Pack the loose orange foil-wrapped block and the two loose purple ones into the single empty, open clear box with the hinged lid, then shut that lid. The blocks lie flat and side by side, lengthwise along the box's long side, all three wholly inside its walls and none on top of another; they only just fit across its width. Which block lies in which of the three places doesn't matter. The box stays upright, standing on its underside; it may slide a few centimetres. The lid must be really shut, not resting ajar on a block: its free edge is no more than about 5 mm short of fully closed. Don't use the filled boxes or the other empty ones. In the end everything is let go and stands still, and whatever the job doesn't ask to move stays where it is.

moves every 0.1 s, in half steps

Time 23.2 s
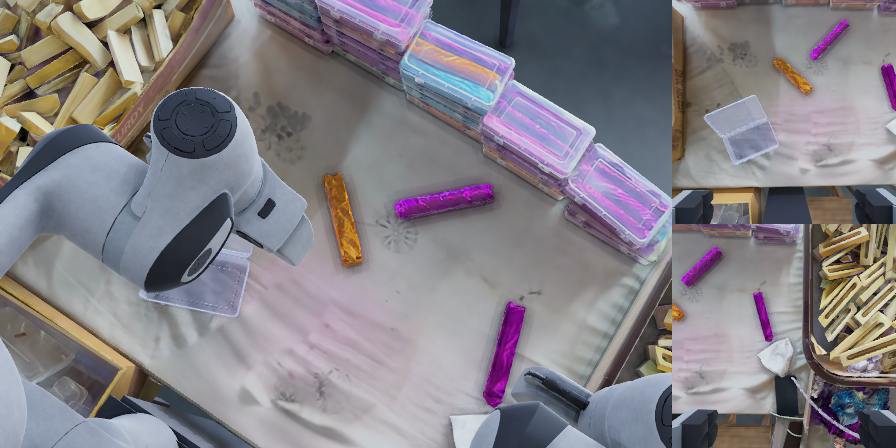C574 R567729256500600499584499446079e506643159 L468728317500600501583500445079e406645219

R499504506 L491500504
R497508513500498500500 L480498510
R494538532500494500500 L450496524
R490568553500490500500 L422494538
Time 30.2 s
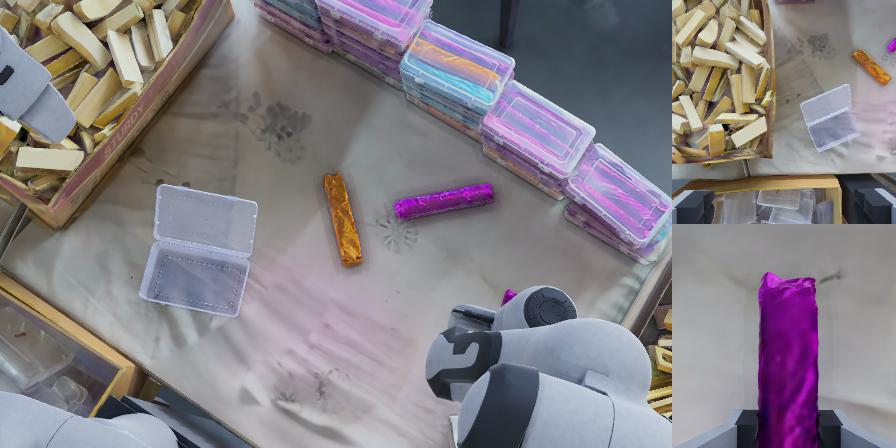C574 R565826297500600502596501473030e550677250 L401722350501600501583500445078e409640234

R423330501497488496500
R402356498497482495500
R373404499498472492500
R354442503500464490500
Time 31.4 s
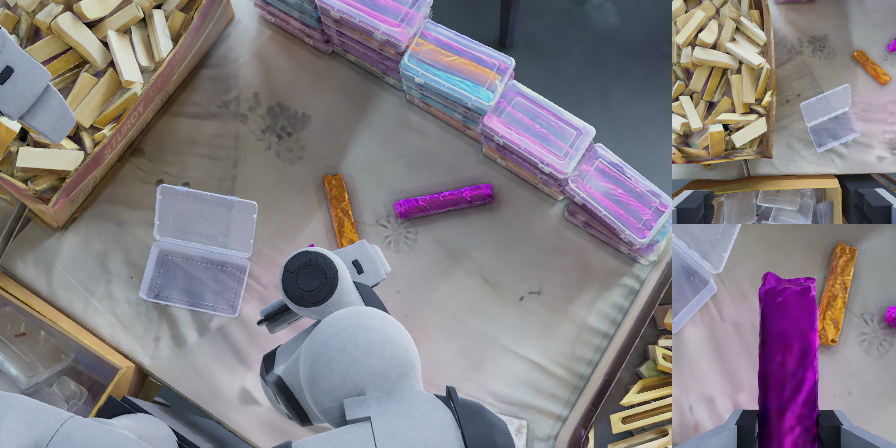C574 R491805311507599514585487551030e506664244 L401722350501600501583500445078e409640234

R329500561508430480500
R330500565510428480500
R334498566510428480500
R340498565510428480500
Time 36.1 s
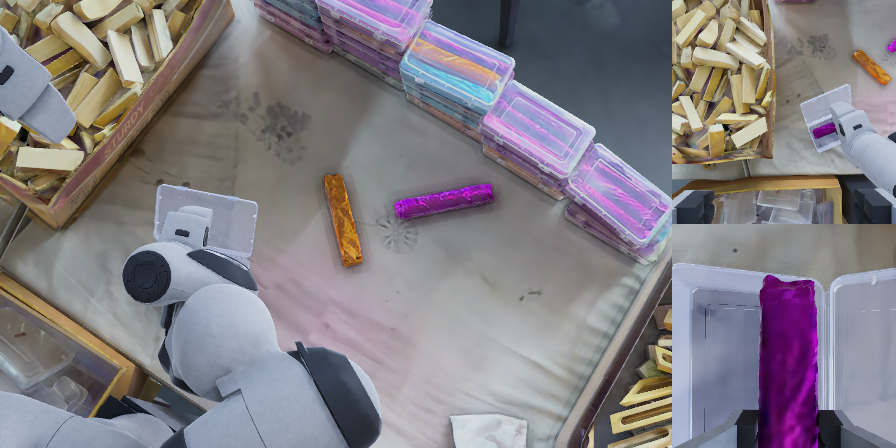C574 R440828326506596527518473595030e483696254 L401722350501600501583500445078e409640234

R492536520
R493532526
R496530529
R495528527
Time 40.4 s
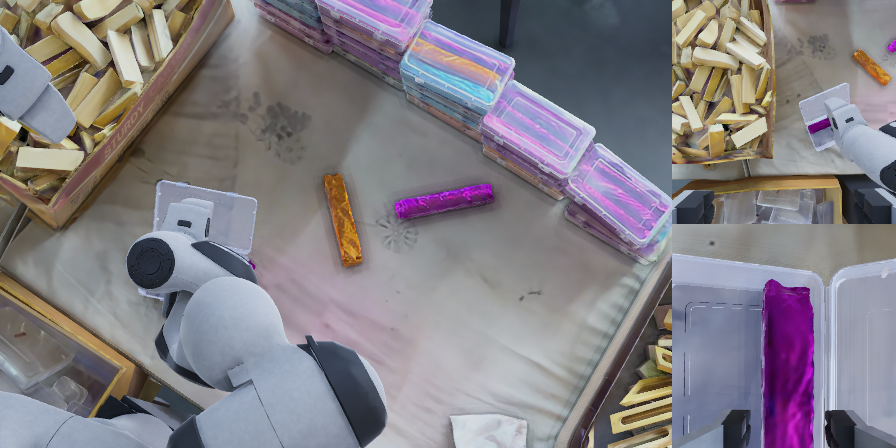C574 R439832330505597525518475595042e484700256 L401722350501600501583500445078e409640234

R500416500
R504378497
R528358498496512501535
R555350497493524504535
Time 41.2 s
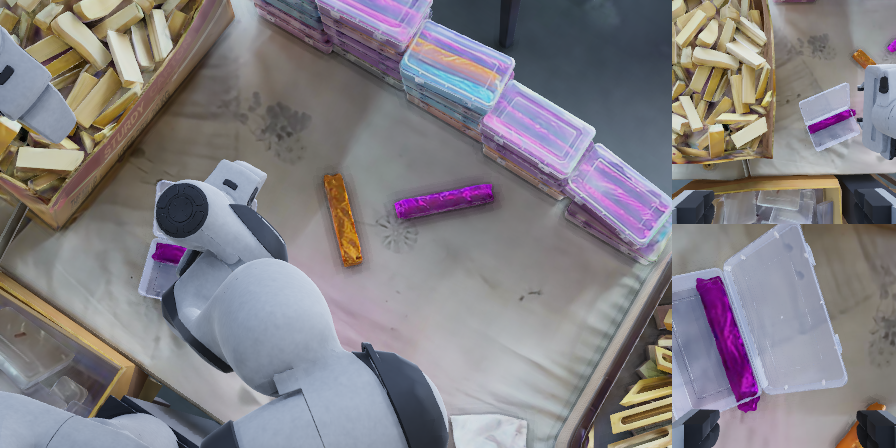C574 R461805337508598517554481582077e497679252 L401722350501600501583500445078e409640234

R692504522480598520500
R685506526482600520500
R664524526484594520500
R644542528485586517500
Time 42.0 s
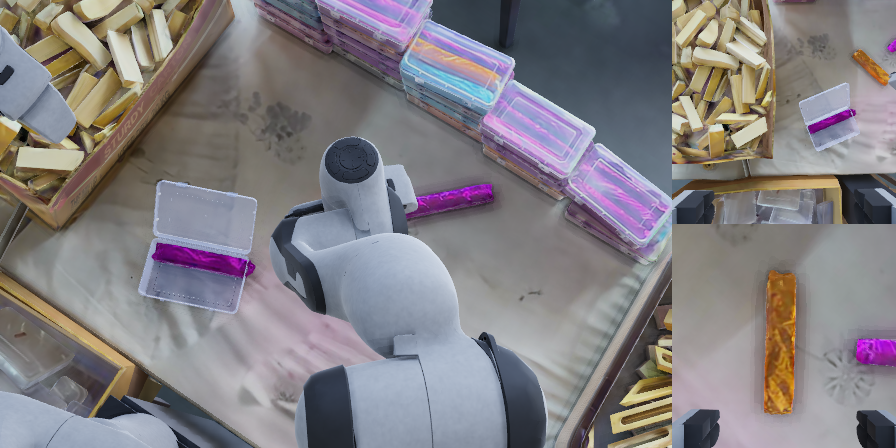C574 R504815340502600498597498525077e517682259 L401722350501600501583500445078e409640234

R482542522501506504500
R482524524503504504500
R488512523
R492510520
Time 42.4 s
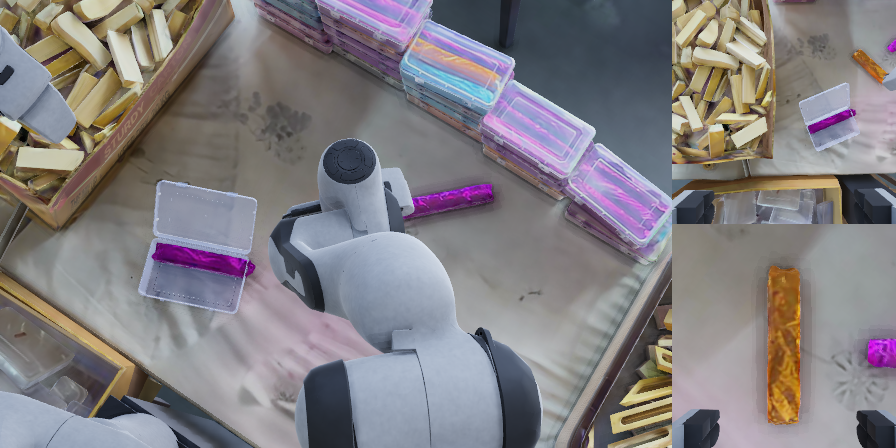C574 R503818341501600498597499524077e517686260 L401722350501600501583500445078e409640234

R491510518
R491512516
R493512516
R496510511
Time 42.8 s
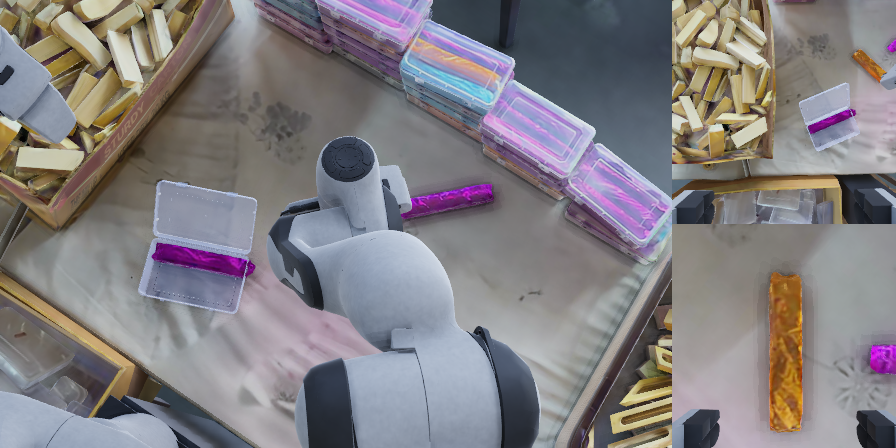C574 R502818343501600499597499523077e517687261 L401722350501600501583500445078e409640234

R499508506
R501504504
hold
hold
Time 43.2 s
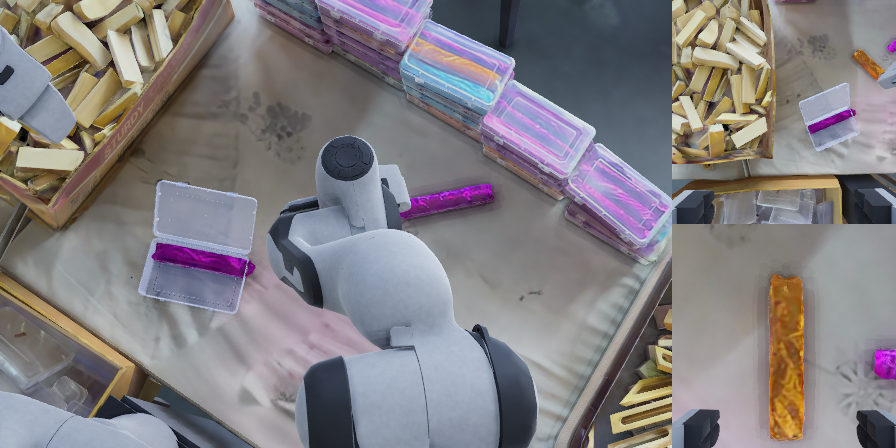C574 R502819344501600499597500523077e517688261 L401722350501600501583500445078e409640234

R502496500
R502496498
R502496498
R502496498
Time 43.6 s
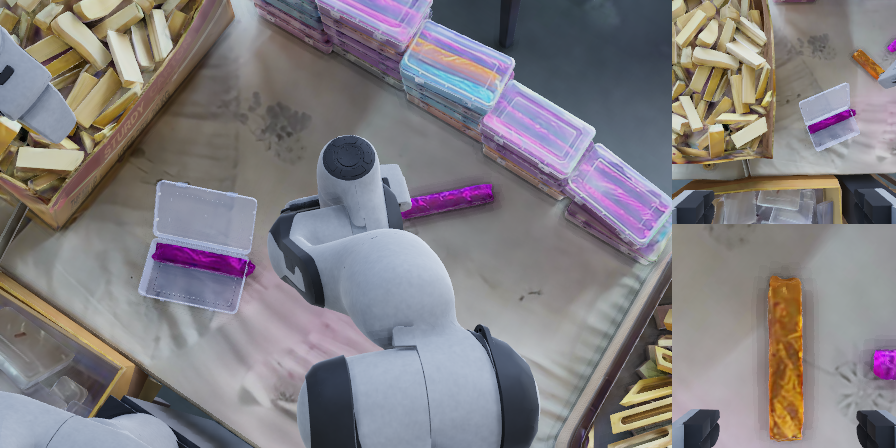C574 R502819344500600499597500522077e517688261 L401722350501600501583500445078e409640234

R502498498
R501498496
R499498496
R500498498
R502498498
R502498498
R502498498
R502498498
R501498496
R499508506500498500495
R497518517500498500495
R492542532500498500491
R489566547500498500491
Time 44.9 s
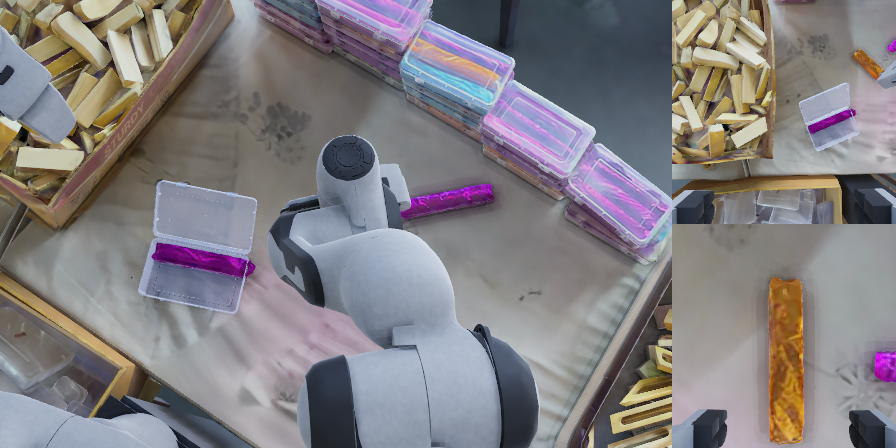C574 R502820344500600499597500523069e517689261 L401722350501600501583500445078e409640234

R489588547500498500495
R490604539500498500493
R492594530500496498495
R493580524500496498492
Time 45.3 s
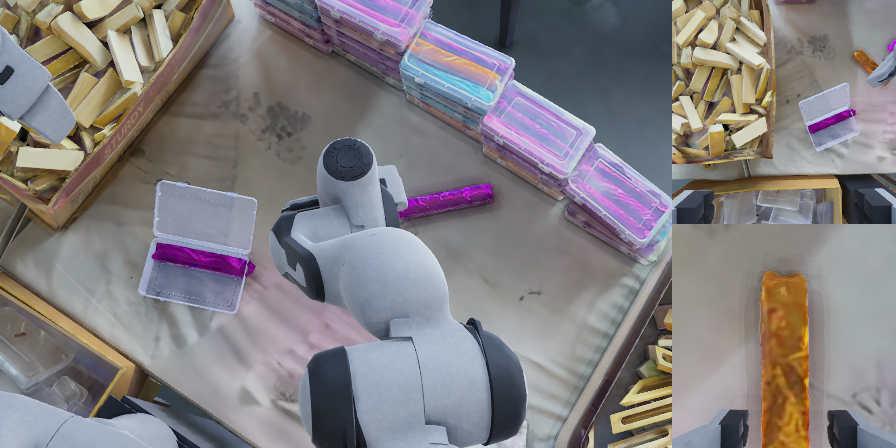C574 R501831347500600499597500523048e517699265 L401722350501600501583500445078e409640234

R493552524500496498507
R492530522
R492516522
R493510518
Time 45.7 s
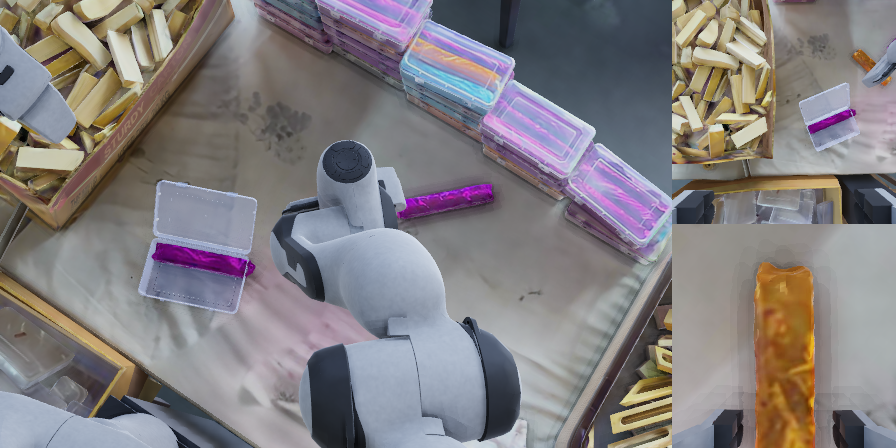C574 R501835349500600499597501523051e517704266 L401722350501600501583500445078e409640234

R495510513500498498495
R494512511500498498495
R495514507500498498495
R499512504500498498491
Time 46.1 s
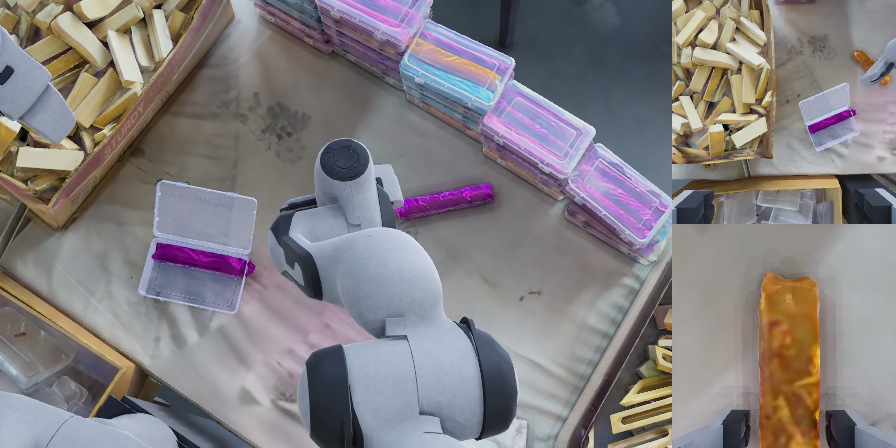C574 R500836350500600500597500524041e516705266 L401722350501600501583500445078e409640234

R501508504500500498491
R504502501500500498491
R504500501500500498491
R504498499500500500495
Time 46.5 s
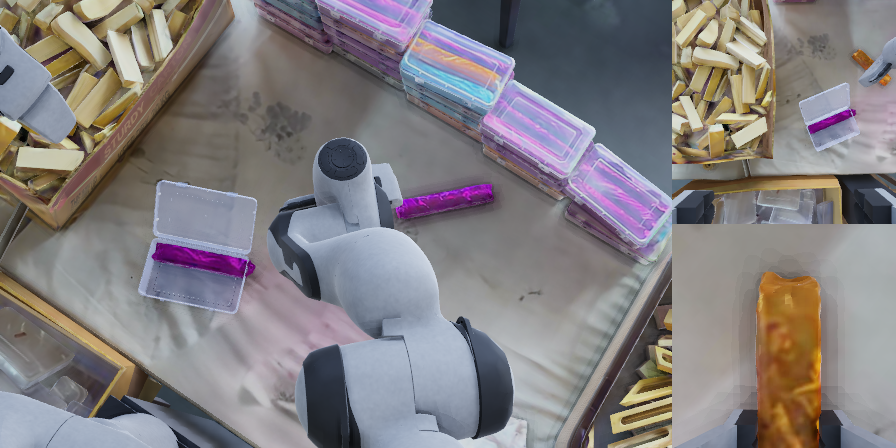C574 R500837350500600500597500524030e515707266 L401722350501600501583500445078e409640234

R502498498500500500495
R502498498500500500495
R502498498498500500506
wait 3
R500480498
R500462498
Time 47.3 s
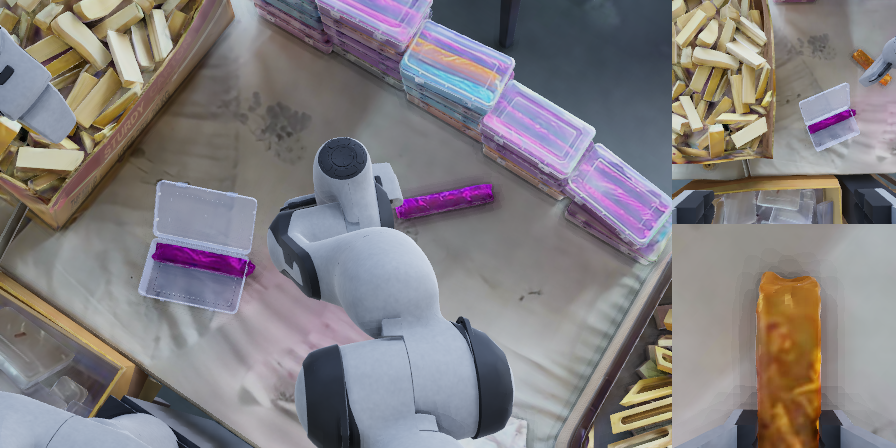C574 R500836350501600500597499524030e515706266 L401722350501600501583500445078e409640234

R497418496
R493376493
R462342475500494502500
R432324455498486502500
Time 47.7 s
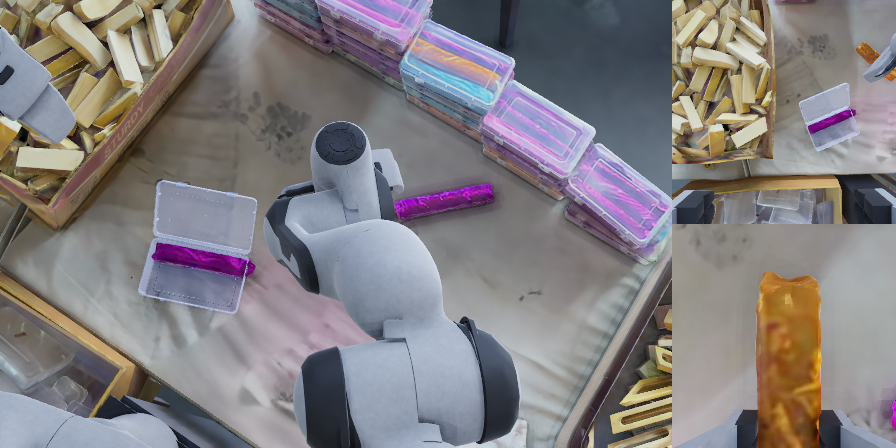C574 R499824353501600501597499526030e515698264 L401722350501600501583500445078e409640234

R380346422498464502500
R345374399498444500500
R321422383498424498500
R314458379500412498500
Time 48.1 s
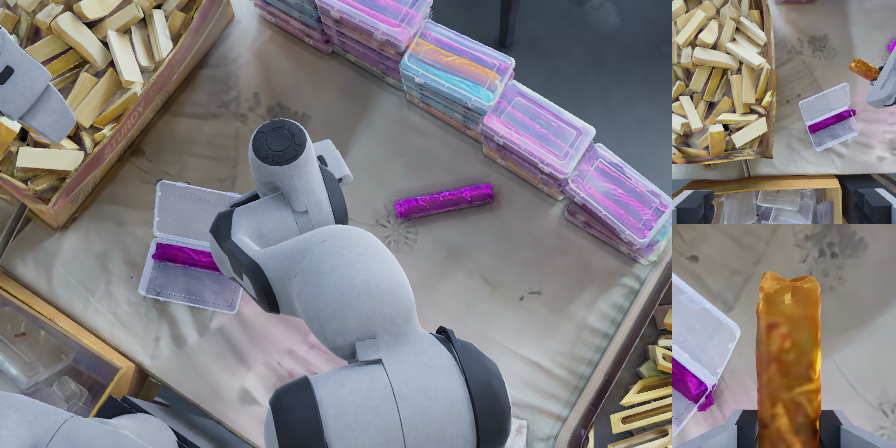C574 R475807343500600500586500551030e509683258 L401722350501600501583500445078e409640234

R317480382500404498500
R322490389500402500500
R342502406502402500500
R359512420502404502500
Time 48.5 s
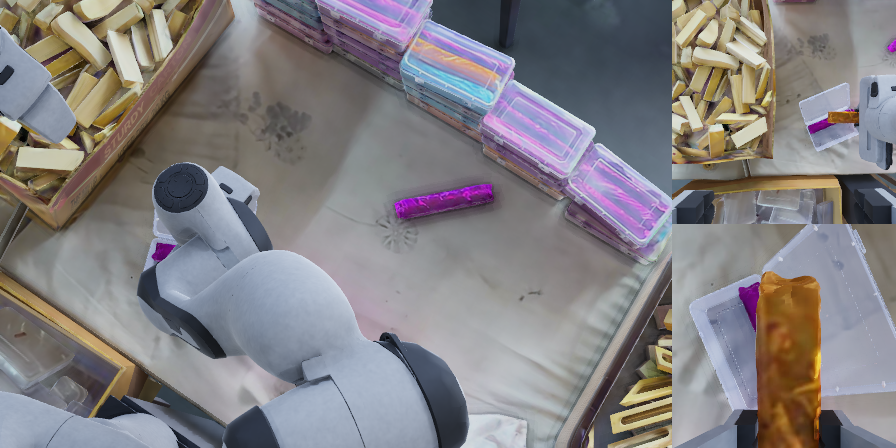C574 R448807327501600499552500586030e500681255 L401722350501600501583500445078e409640234

R401536445502420502500
R434562467502436502500
R467580488503458504500
R482590504503476505500
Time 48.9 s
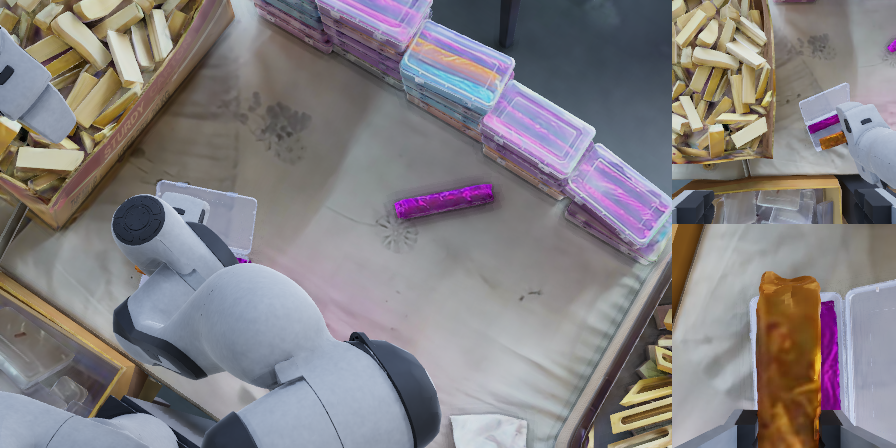C574 R438814320503600499523501597030e495686255 L401722350501600501583500445078e409640234

R488584513503488505500
R489574515505494505500
R487548515505496505500
R483526516507496505500
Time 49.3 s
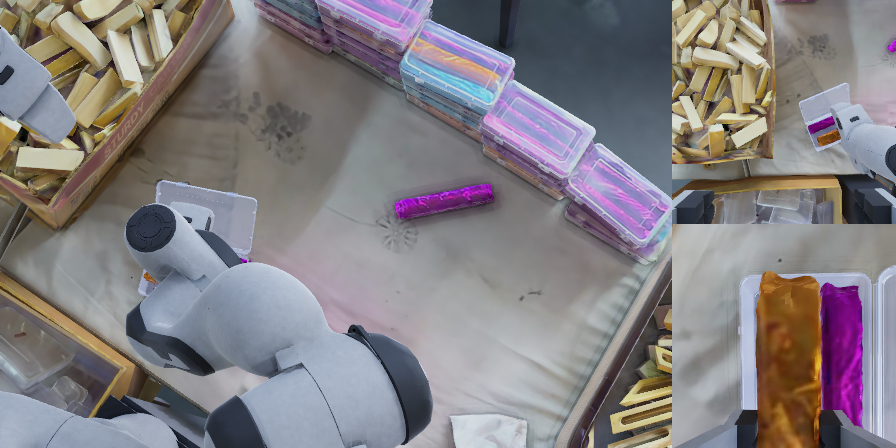C574 R439825320502600497520502598030e495694258 L401722350501600501583500445078e409640234

R482508514507496505500
R482498512507498505500
R484496509507498505500
R487496507505498505500
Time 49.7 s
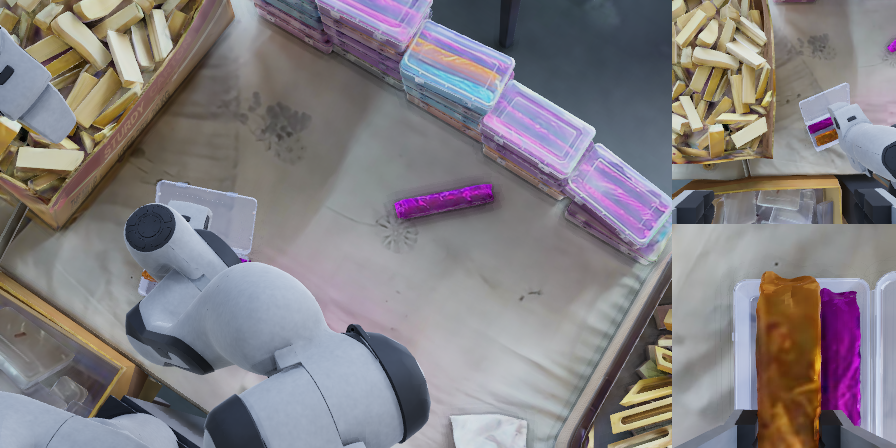C574 R438826321502600499520501598030e494695259 L401722350501600501583500445078e409640234

R491498504505498503500
R494500501
hold
hold
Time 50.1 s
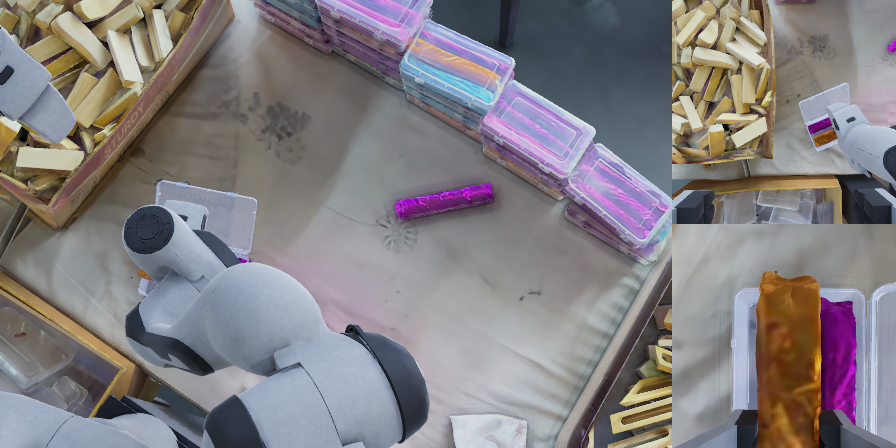C574 R437825321500600500518499598030e494695259 L401722350501600501583500445078e409640234

hold
hold
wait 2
R500504500504502499500
R500510498508502498500
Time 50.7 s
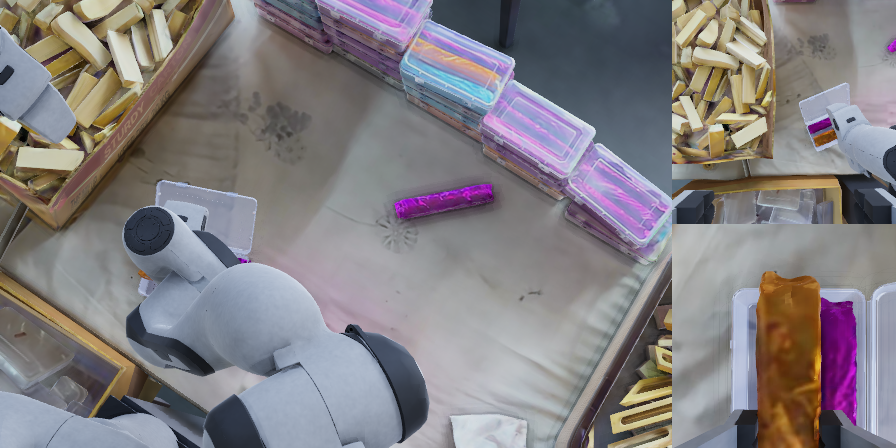C574 R436826322500600501519499598030e494695259 L401722350501600501583500445078e409640234

R500518498510500498500
R501522494508500498500
R500524492
R503524493
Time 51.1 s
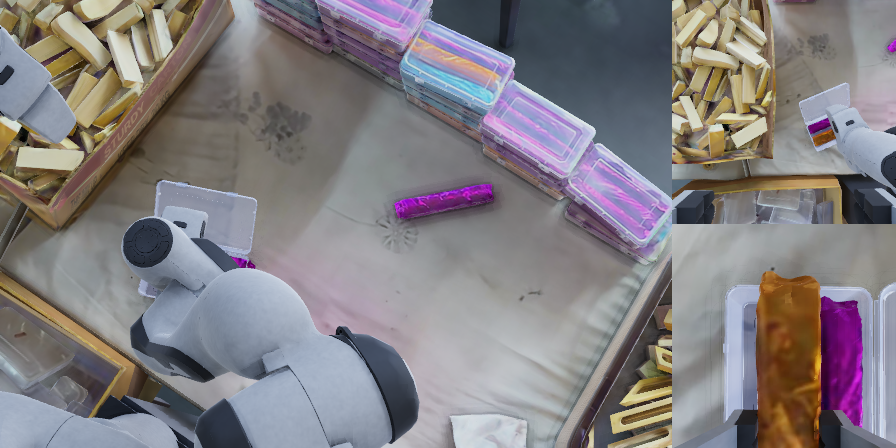C574 R436829321501600505519495598030e492697258 L401722350501600501583500445078e409640234

R504524497
R504524501
R503520504
R501518506
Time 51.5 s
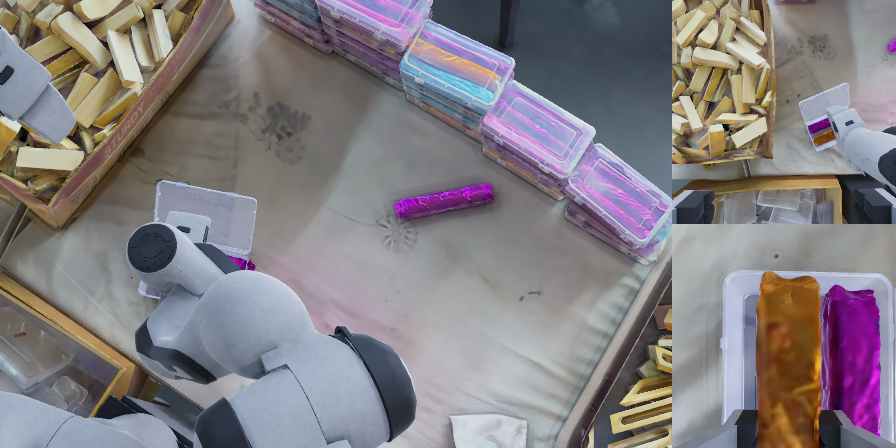C574 R437832320501600505519495598030e491699259 L401722350501600501583500445078e409640234

R500510512
R500504518
R501498524
R502496528
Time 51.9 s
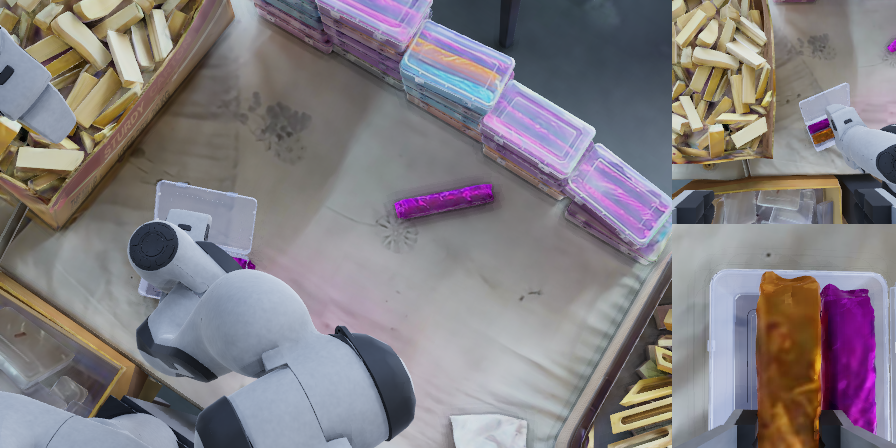C574 R437833322501600506520494598030e491700259 L401722350501600501583500445078e409640234

R502496522
R505500515
R506502507
R507502505
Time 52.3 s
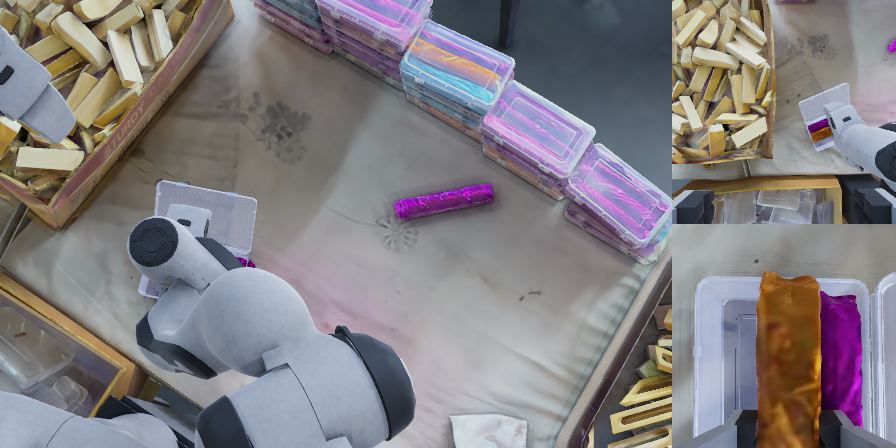C574 R436832324500600507520493598030e491701259 L401722350501600501583500445078e409640234

R507502503
R507500505
R505500503
R503500504
hold
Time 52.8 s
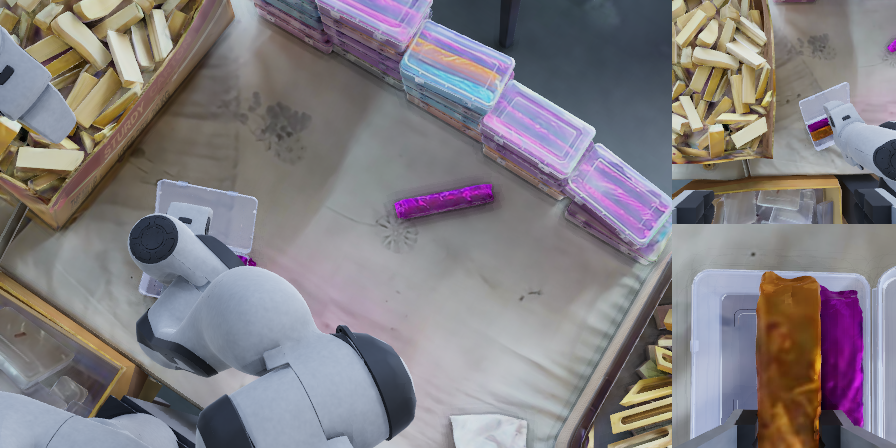C574 R437832325502600506519493598030e491701259 L401722350501600501583500445078e409640234

hold
hold
R497500496
R497498496
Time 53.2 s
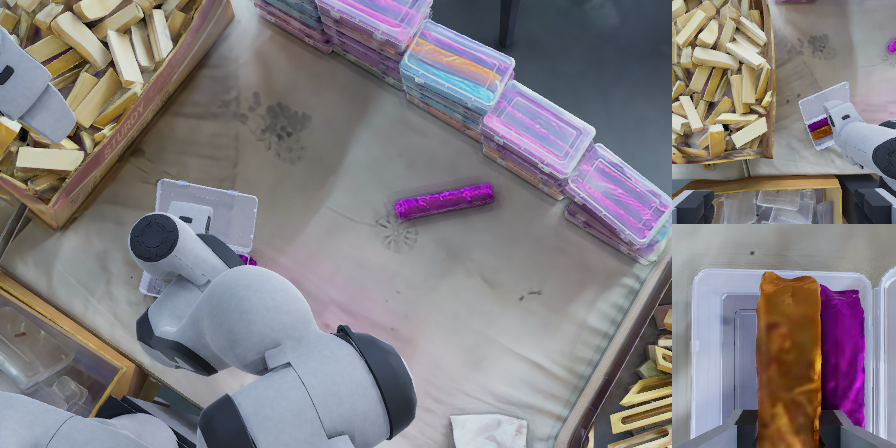C574 R437833325502600506519494598030e492701260 L401722350501600501583500445078e409640234

R497498496
hold
hold
hold
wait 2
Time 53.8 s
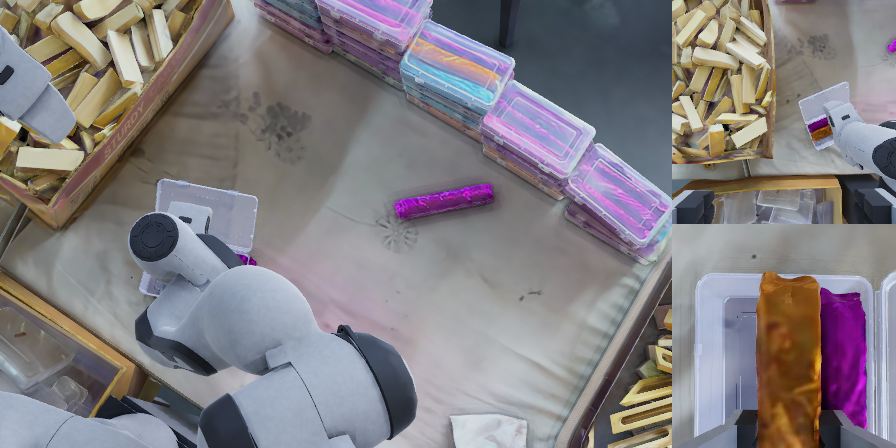C574 R437833324501600505519494598030e492701260 L401722350501600501583500445078e409640234

R502500500500500500514
R502500500500500500512
R502500500500500500509
hold
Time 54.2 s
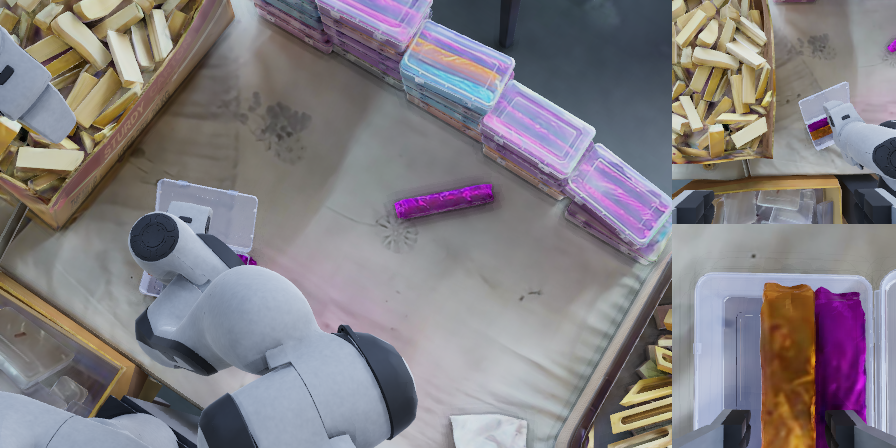C574 R437833325501600505519494598042e492701260 L401722350501600501583500445078e409640234

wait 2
R500478498
R500456498
R502412498
R505372497
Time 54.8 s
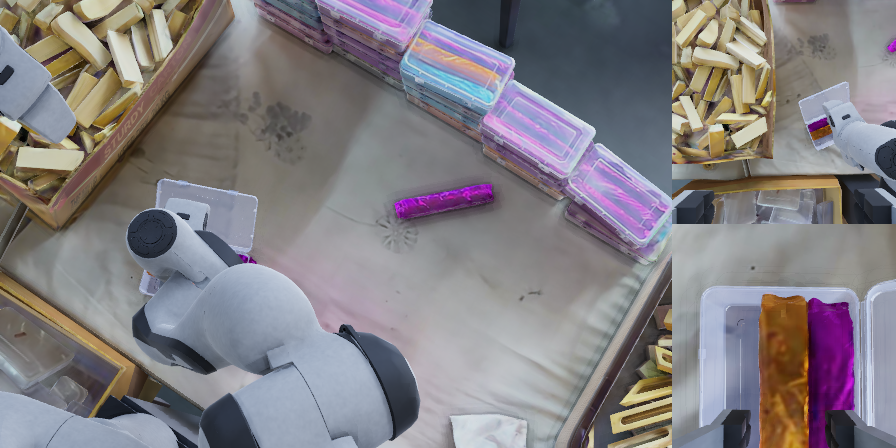C574 R436828326500600506519494598042e493698259 L401722350501600501583500445078e409640234

R526350499500498498536
R545340499499496496536
R585378505497492496524
R616418509497490496500
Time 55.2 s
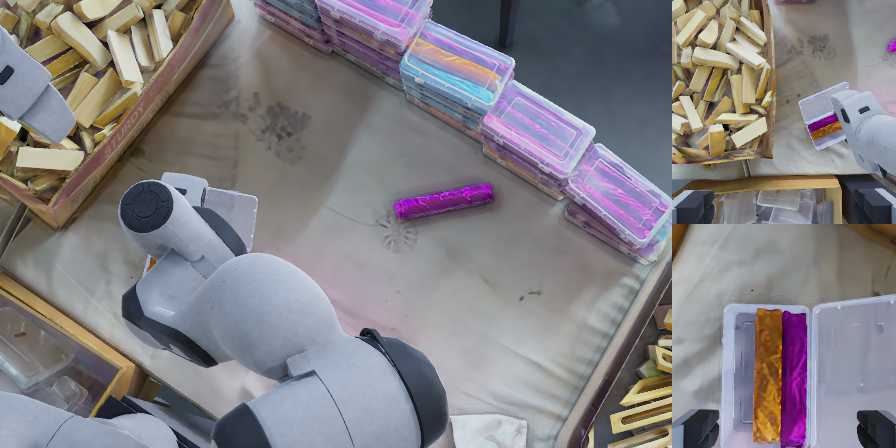C574 R441809329500600506517494598078e499685256 L401722350501600501583500445078e409640234

R657460521495486497500
R684486530496482499500
R702496540496480499500
R710496547496478501500
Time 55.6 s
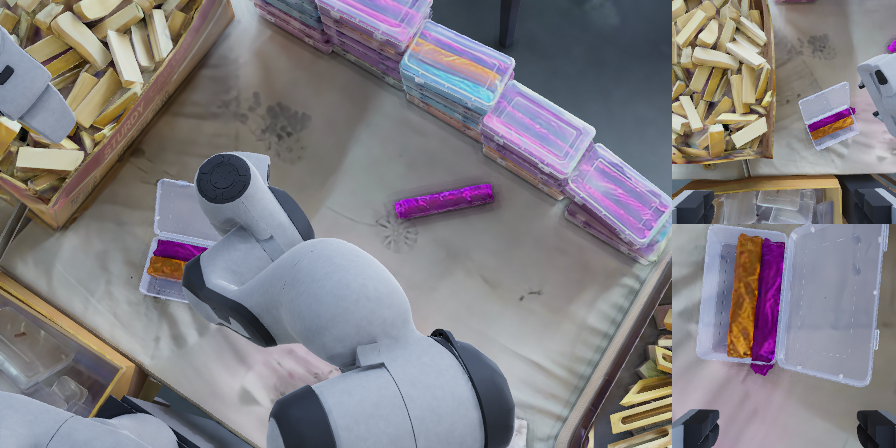C574 R468806336502600503508497600078e513680257 L401722350501600501583500445078e409640234

R708492551498476502500
R705488552498476502500
R701490555498476500500
R698492558498476500500
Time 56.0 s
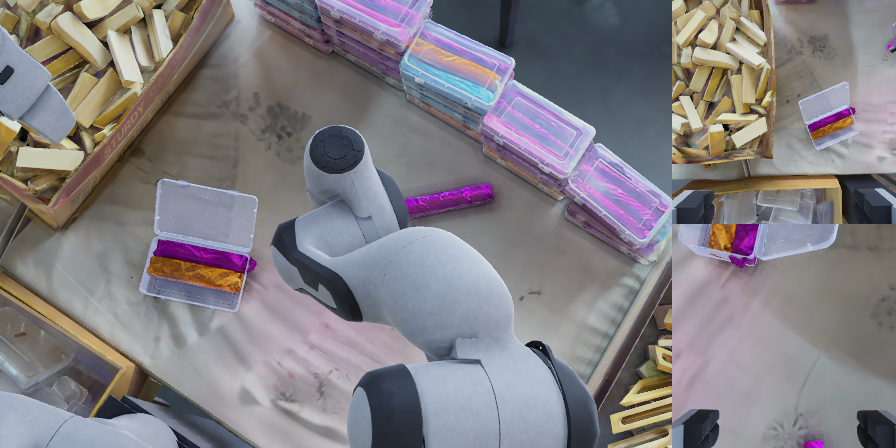C574 R502805344501600502497498600078e530681257 L401722350501600501583500445078e409640234

R693494565498476500500
R690500570496476501500
R669512568496478503500
R652522565496480503500
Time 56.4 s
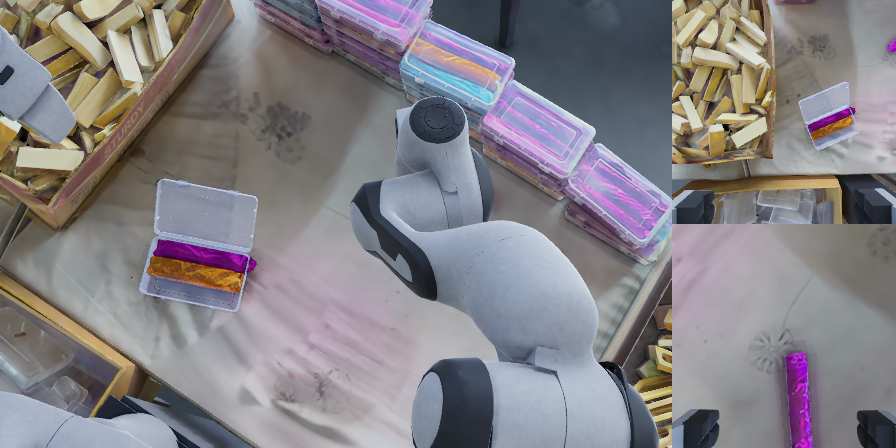C574 R533803352501600500485500599078e543684257 L401722350501600501583500445078e409640234

R616540556498484502500
R588554549498488502500
R547562539500492502500
R521562531
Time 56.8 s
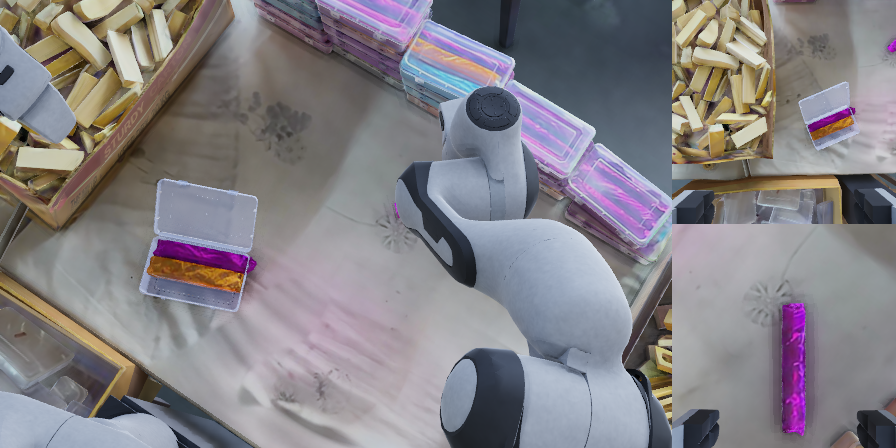C574 R547809357500600500479500598078e549693258 L401722350501600501583500445078e409640234

R505548524
R500530518
R497514517
R497504517
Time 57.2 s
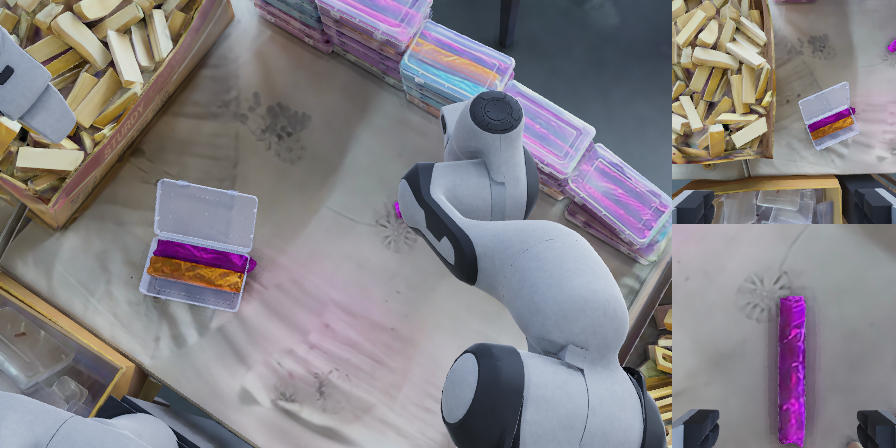C574 R548814358499600499479500598078e550697259 L401722350501600501583500445078e409640234

R497502515
R497504513
R498506509
R499506504
